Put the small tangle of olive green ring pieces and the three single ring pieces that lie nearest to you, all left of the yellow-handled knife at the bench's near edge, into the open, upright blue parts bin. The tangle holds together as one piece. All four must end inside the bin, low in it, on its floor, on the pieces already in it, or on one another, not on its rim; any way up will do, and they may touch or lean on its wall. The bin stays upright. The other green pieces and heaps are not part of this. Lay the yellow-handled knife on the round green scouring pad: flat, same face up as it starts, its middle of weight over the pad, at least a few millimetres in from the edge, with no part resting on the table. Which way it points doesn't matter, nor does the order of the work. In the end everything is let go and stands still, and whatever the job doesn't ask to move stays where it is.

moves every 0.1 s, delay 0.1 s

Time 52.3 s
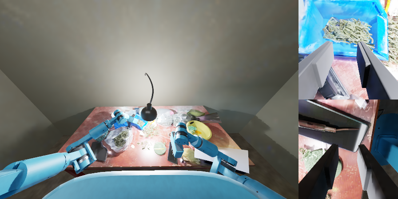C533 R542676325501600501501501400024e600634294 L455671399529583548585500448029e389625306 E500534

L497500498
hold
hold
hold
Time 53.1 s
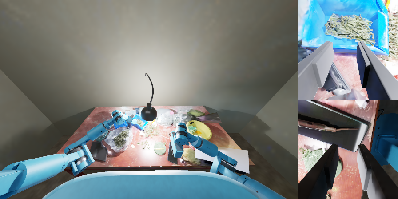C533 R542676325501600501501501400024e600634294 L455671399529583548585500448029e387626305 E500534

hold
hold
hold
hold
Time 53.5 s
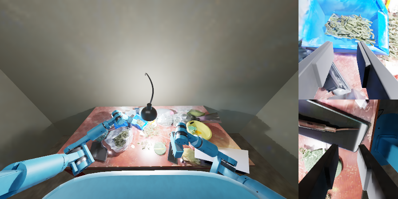C533 R542676325501600501501501400024e600634294 L455671399529583548585500448029e387626305 E500534

hold
hold
hold
hold
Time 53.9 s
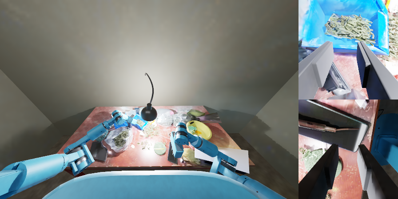C533 R542676325501600501501501400024e600634294 L455671399529583548585500448029e387626305 E500534

done
